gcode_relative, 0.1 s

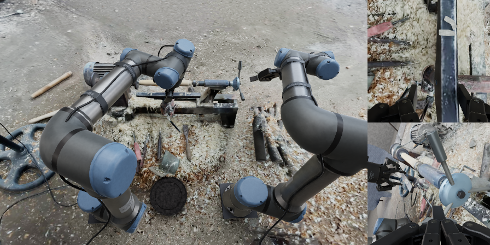R 491 -384 362, 5 90 -42, 36 -41 -84, 0. L 445 25 296, 2 27 -96, 100 -6 0, 52. Camera -162 -21 1107, 49 -3 -87, -3 -100 2

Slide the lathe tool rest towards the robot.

T2 G91 G1 X-11.3 Y1.8 Z1.1 A0.0 B0.0 C0.0 S52.6
